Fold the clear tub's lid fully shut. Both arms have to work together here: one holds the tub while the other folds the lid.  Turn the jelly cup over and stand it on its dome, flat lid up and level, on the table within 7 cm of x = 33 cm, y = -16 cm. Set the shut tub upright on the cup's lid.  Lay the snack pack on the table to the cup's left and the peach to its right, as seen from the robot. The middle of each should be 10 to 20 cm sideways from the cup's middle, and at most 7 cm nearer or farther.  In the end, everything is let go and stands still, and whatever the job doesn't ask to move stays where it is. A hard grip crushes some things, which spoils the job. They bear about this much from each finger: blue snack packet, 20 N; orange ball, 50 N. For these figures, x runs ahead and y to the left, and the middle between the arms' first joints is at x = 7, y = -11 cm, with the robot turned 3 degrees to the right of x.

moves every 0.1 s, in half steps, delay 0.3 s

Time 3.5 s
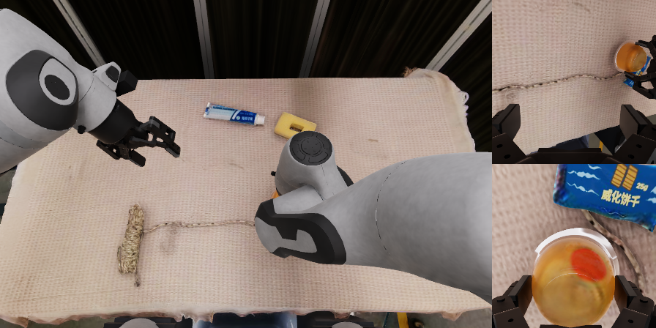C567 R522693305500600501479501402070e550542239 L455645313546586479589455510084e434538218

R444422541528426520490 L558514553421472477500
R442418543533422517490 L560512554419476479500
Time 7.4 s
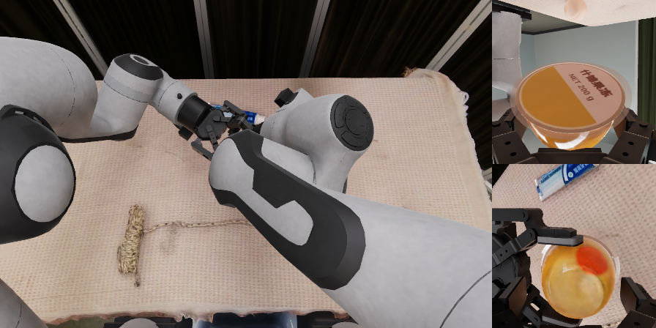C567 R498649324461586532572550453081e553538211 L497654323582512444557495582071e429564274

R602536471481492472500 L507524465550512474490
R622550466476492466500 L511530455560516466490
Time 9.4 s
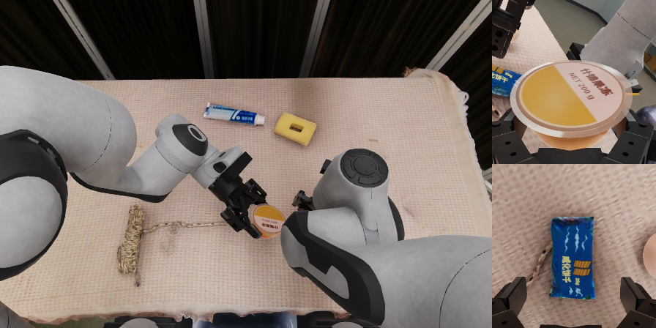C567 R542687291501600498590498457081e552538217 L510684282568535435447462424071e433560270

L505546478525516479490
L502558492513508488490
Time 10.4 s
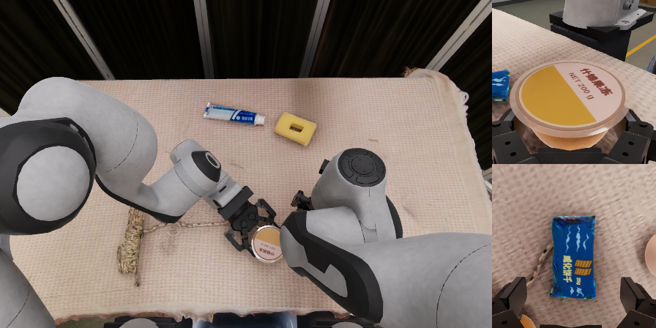C567 R542687291501600498590498457081e552538218 L512701275566538435429501429073e433570280

L491498506
L468486528
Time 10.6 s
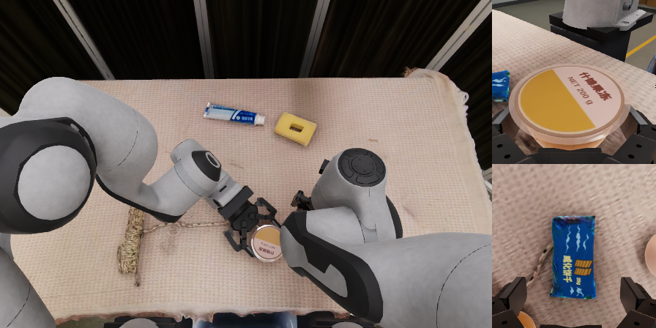C567 R542687291501600498590498457081e552538218 L512701275566537434429501429084e432570280

L449474548
L446470550
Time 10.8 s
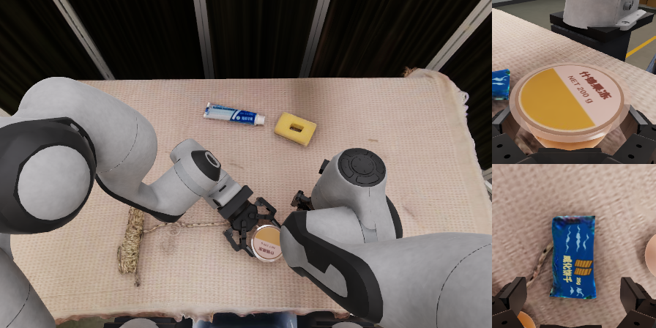C567 R542687291501600498590498457081e552538218 L512701275566538435429500429084e432570280

L462478533
L488496508
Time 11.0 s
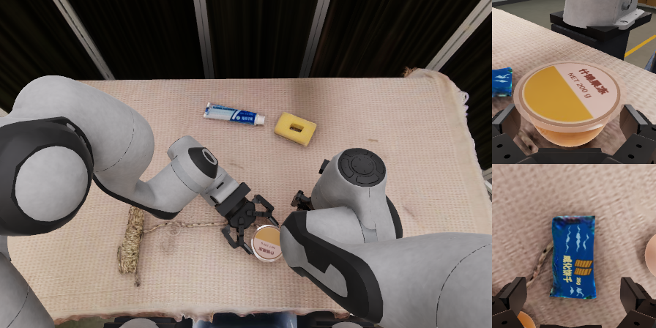C567 R542687291501600498590498457081e552538218 L509700279566538435429501429084e431569279

hold
hold
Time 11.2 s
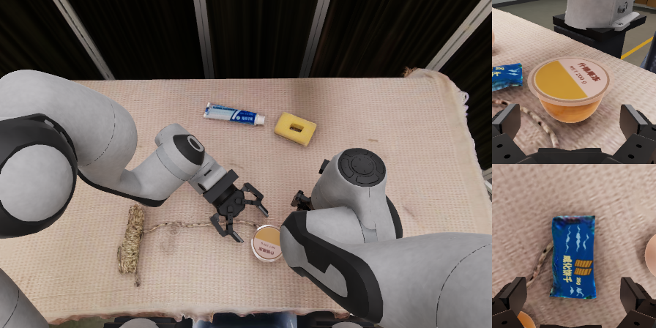C567 R542687291501600498590498457081e552538218 L503696284566537435430501429084e429568277

hold
hold
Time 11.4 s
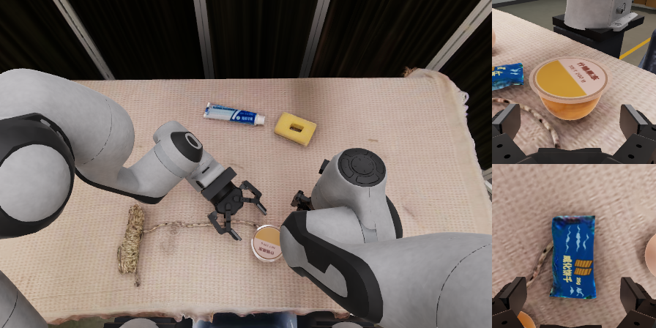C567 R542687291501600498590498457081e552538218 L502696285566538435429501429084e429567277

hold
hold
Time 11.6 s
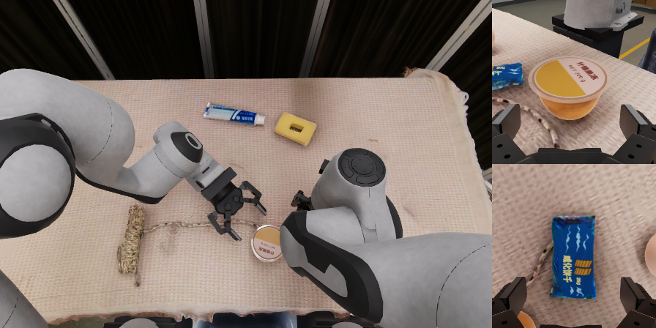C567 R542687291501600498590498457081e552538218 L502696285566538435429500429084e429567277

R500516498500500502488 L497486505
R501532496500500502488 L492472509502502498500
R499558496498500502492 L477452513508504500500
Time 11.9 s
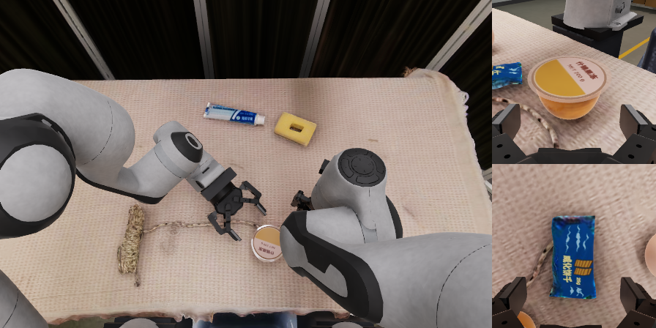C567 R542687291501600498590498457081e552538218 L502696285565538435429500429084e429567277

R497570495 L464446515516506501500
R498564500 L441464506536516505500
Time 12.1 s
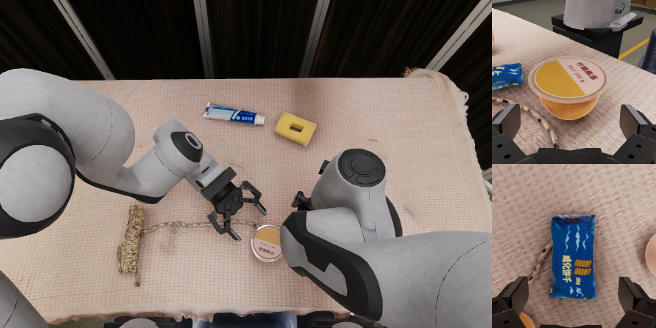C567 R542690290500600497590498457069e552539222 L502694286565538434429501430084e429566276

R500548502 L427484499551524509500
R502522502500500498483 L411494494563534513500
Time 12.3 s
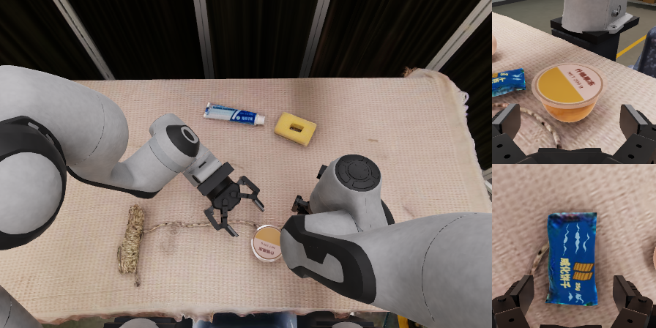C567 R541697289500600496590498457069e553540232 L498689288564542435427504432084e429561271

R501508504500500498483 L403492494564540516500
R497500503502500500486 L396490497561546519500
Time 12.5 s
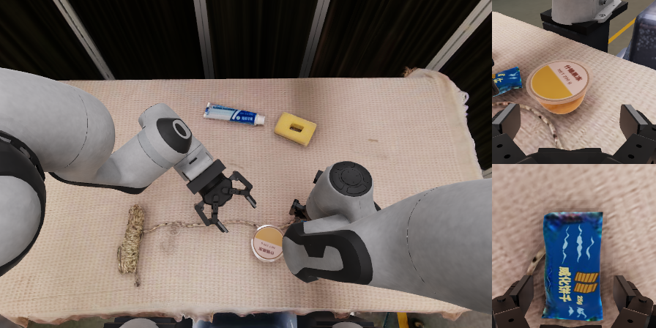C567 R541702289500600496590498457069e554542238 L493687288558551437423512438084e430556265

L398492497559550521500
L398494497552554525500
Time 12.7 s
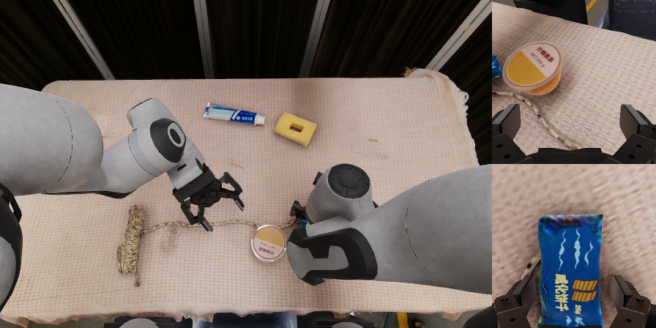C567 R541704289501600496590497457056e554543242 L480686288544572446412522458084e433547251

L400494497549556529500
R500492500 L415494498537550526500
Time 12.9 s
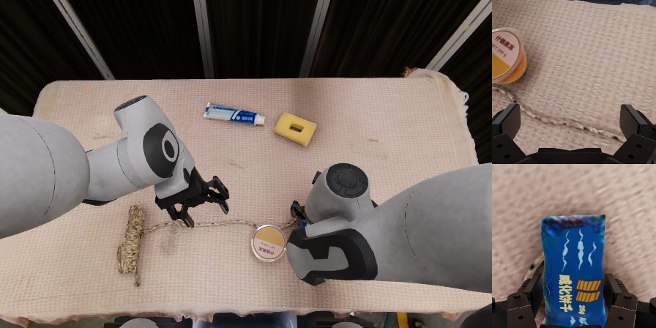C567 R541704290501600496590498457052e554543242 L469685289529585457405523480084e436542238

R500484502 L427496499528540522500
R500442508 L456498497513524515500
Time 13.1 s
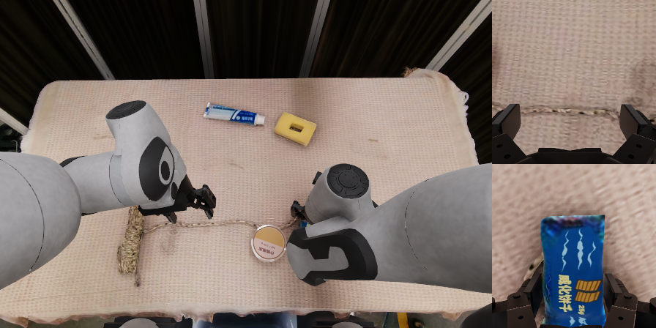C567 R541704290501600496590498457052e554543242 L459684289512594468401514504084e439539227

R499408514 L477498501509510508500
R499394514 L496500501
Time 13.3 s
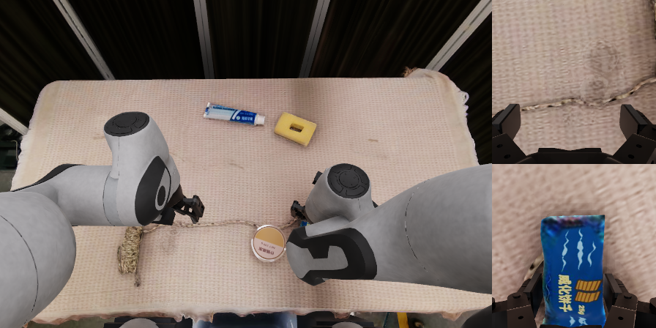C567 R541703290500600497590498457052e554542239 L452684289500597478402505521084e440539220

R498410510
R499456506
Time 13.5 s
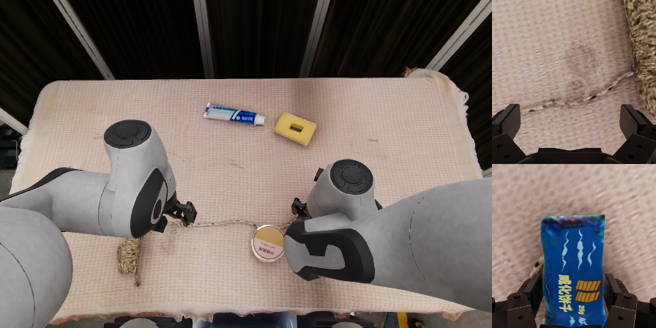C567 R541697291500600497590498457052e553541233 L450684289496598480403501525084e441539218

R499482504
hold
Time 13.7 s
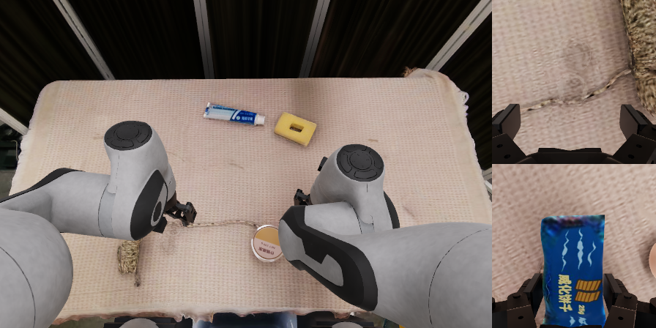C567 R541686293501600497590498457052e551538219 L449684289496598481403501525084e441539217

hold
hold
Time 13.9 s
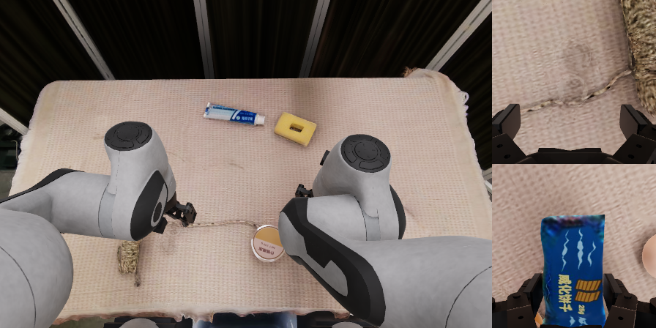C567 R541682293501600497590498457052e551538214 L449684289496598481403501525084e441539217

hold
L498514498500500500474
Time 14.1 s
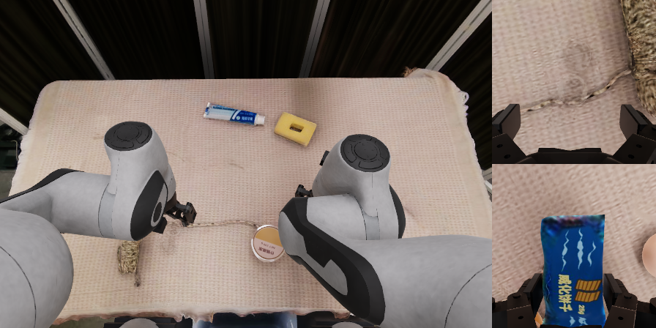C567 R541682293501600496590498457052e551538214 L449684289496598481403501525084e441539217

L497530495498500500474
L495562493498500500477
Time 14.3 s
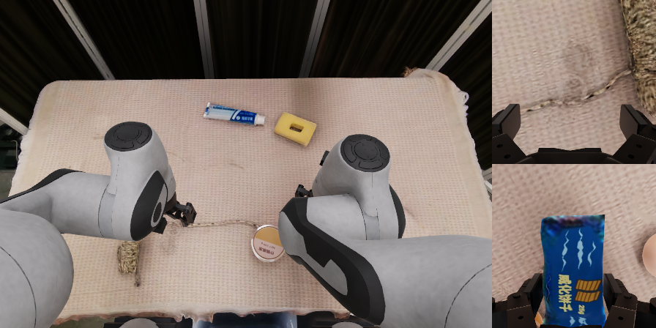C567 R541682293500600496590498457052e551538214 L449684289496598481403500525084e441539217

L495578493500500500486
L495572493500500500495
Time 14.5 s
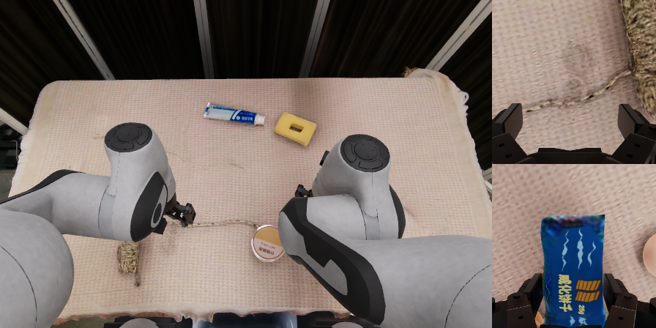C567 R541682293500600496590498457052e551538214 L449686288496598481403500525072e441539221

L495556493
L496528499
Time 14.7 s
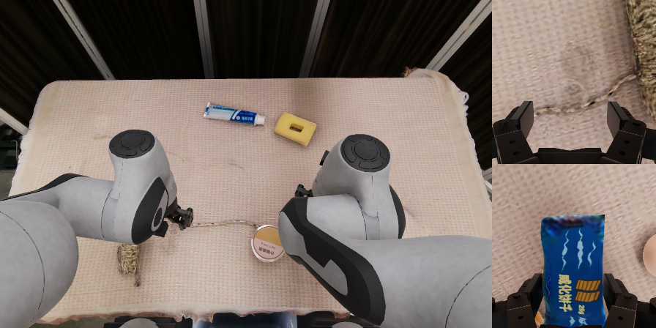C567 R541682293500600496590498457052e551538214 L448694287496598481403501525058e438540229

L500516500
R485500495498504500500 L500506500500500500460
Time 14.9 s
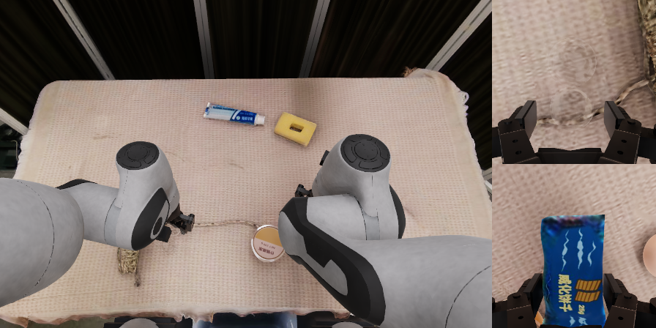C567 R541682293500600496590498457052e551538214 L448700286496598480403501525058e436541236

R471500490498508500500 L500502500500500500460
R429502479500520498500 L500502500500500500460
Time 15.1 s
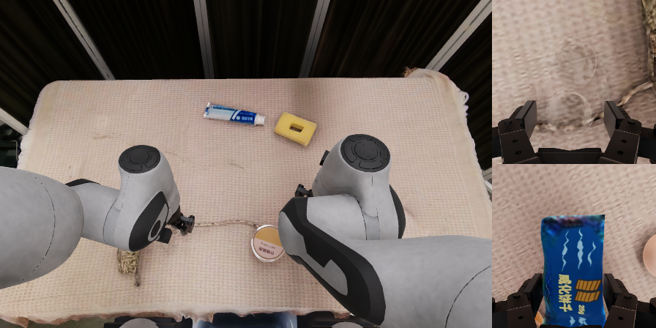C567 R541682293500600497590498457052e551538214 L448701286496598480403501525058e435542239

R402502469500530498500 L500502500500500500460
R376504459500534498500 L500482500500500500462
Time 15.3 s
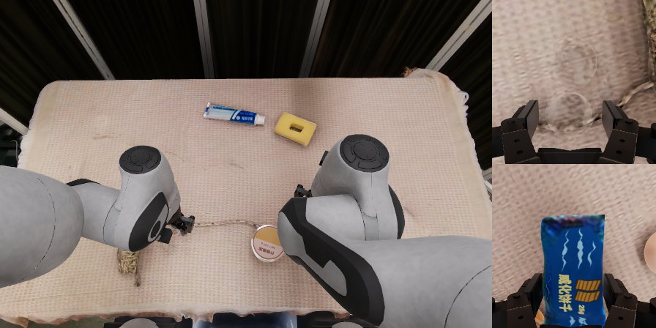C567 R538682292500600496589498454052e551538213 L448701286496598481403501525046e435542239

R373504461502536500500 L500464500500500500463
R371506462502538500500 L500456520502484500463
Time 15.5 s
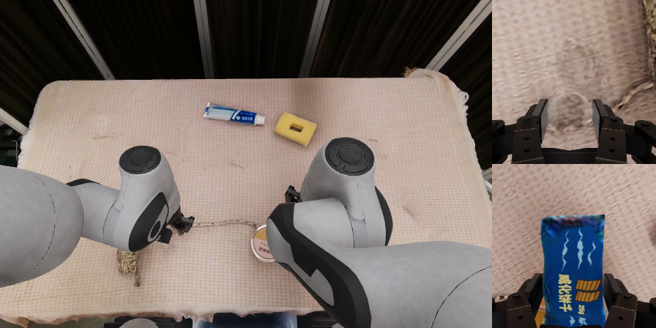C567 R532682290500600496585498447052e550538213 L448701286496598481403501525037e435542239

R369508460500538500500 L500464537502468500490
R371508461498538500500 L499490573500442498490
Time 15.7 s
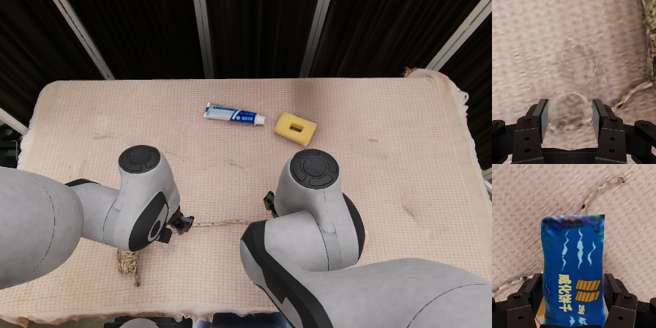C567 R516682285500600496575498434052e547539211 L447698286496598481403501525037e436541235

R369506464500538500500 L493502599500424498490
R384512467500534500500 L494510615500418498490
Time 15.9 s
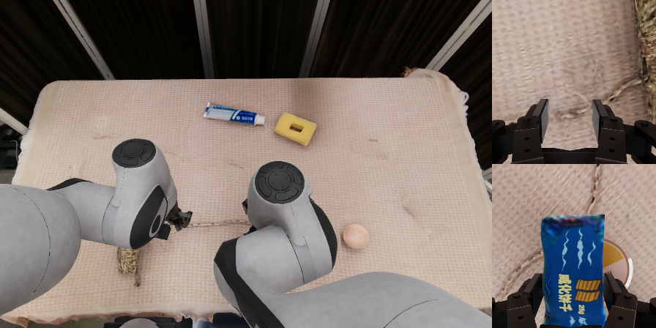C567 R506683281499600497568498426052e546539212 L447695289496598482401499517037e437540232

R398520470500530500500 L497510610498418498490
R440550485500518500500 L500508588497432497490
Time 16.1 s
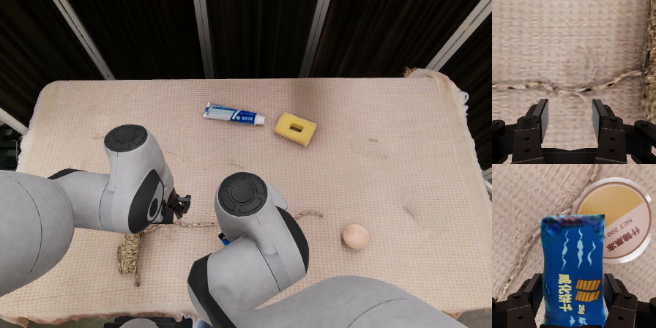C567 R492683277499600496556498417052e544539216 L447694297501598483400500492037e435541236

R464576495500508500500 L499512571495448497490
R489584502 L500524537496472499490
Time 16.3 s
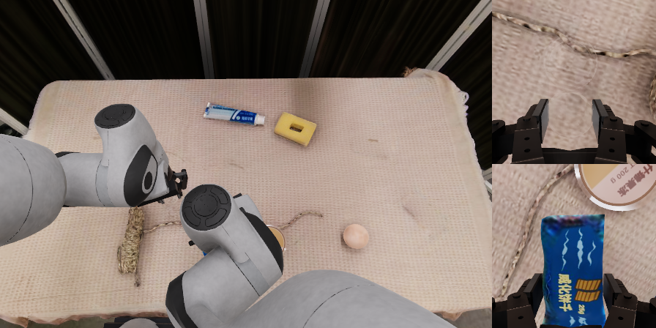C567 R481684273498600496546498411052e541540221 L446695309507599484408501461037e431544244

R493572505 L503534515498492500490
R493540505 L503530497
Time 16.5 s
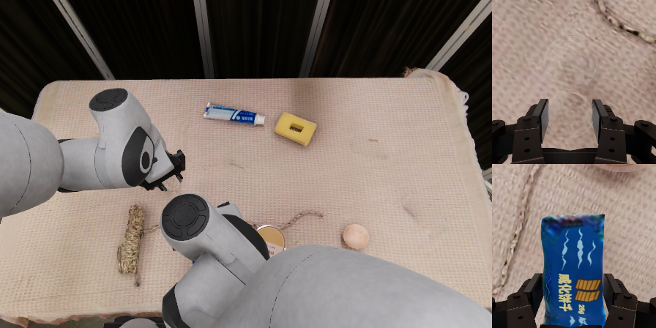C567 R475690271499600497541497409052e540542232 L445696318512598486419501441037e429546250

R494526501 L498518500
R497510503502502500517 L498504502500500500527
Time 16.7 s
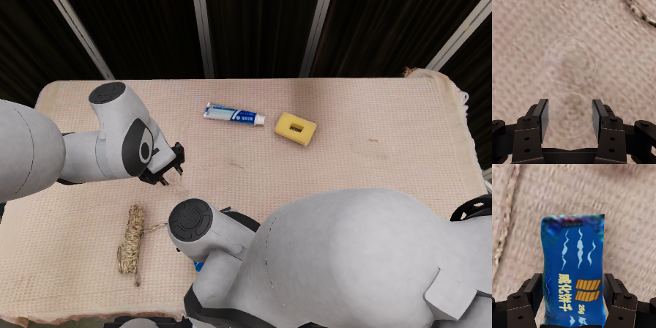C567 R475699271498600495540496408052e538546244 L446698321513598485424501435037e427548254

R499504504500502500517 L500500502500500500527
R496500499500500500514 L502500502500500500527
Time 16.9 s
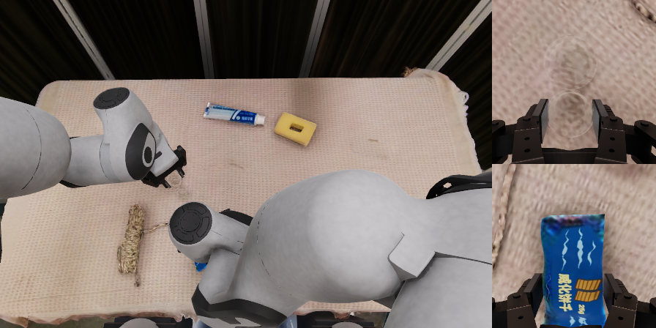C567 R474702271498600496540497409052e536549248 L446701320514598485424501434037e427550257

R496500499500500502505 L500498502500500500519
R496488499 L497476505500500500511
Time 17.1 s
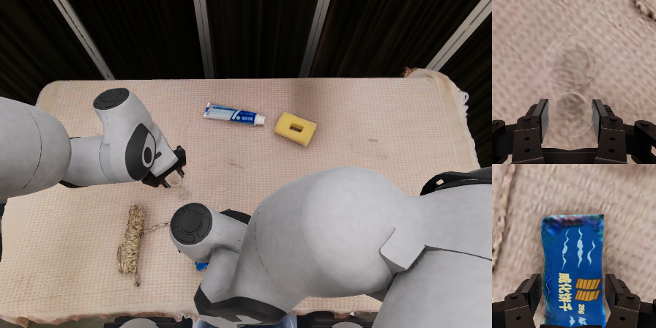C567 R474703272499600496540497408060e536549249 L445701321513598485424501434041e427550257

R498476500 L494454507
R502434498 L491446512489504494521
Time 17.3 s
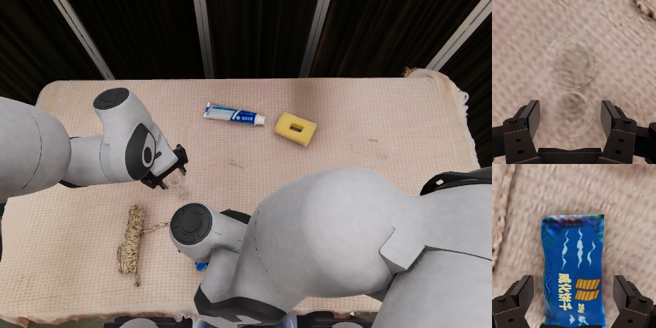C567 R474703272499600497540497408069e536549248 L446701321513598485424501434057e427550257

R504400499 L491458514478510487521
R529400506498504498500 L486474528465516474518
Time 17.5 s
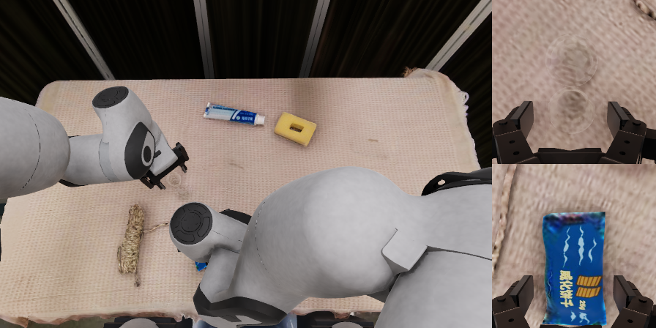C567 R474701272497600496539498408069e537548246 L445697322513598486425501434063e427548254

R551424509497508497500 L484476536458520467510
R588468519494514501516 L487478532463518470500
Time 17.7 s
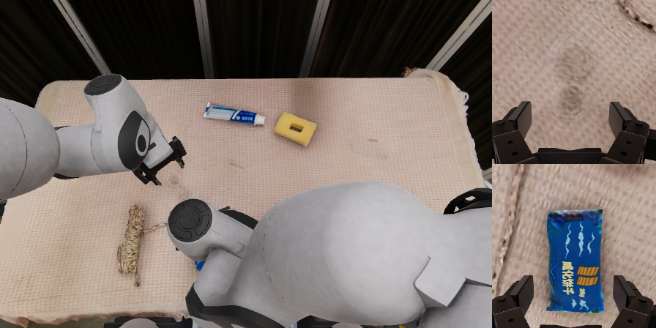C567 R474692273497600497539498408069e539544236 L444692322516596478422499437075e426548254

R613492528494518501516 L490480529474512478500
R631506528494520499513 L500488510488508491500
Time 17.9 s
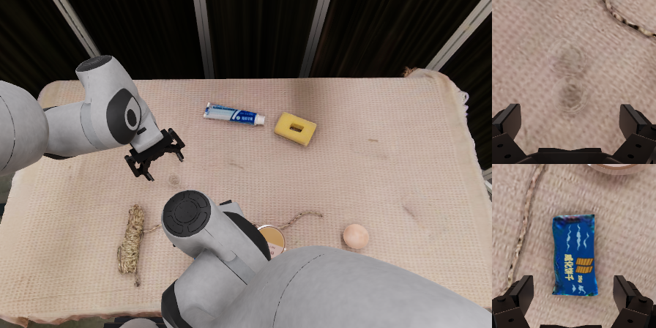C567 R477685273499600497537497407069e541541224 L443691324522592467419499442084e424551258

R630504525494520499500 L502494502495504497500
R628500521494520499500
